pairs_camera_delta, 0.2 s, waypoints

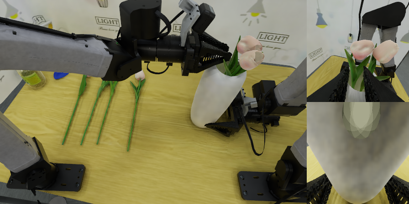R 173 33 576, -99 -3 12, 9 -83 55, 87. L 152 -106 396, 100 7 0, -5 76 -65, 28. Camera 544, -3 -55 -84

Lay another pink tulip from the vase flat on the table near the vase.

R: position x=+0 y=-1 z=-3 rotation rx=-0.1 ry=-1.1 rz=+0.6 grip=-6 | L: position x=+18 y=-1 z=+10 rotation rx=-3.2 ry=-1.9 rz=+0.2 grip=-1
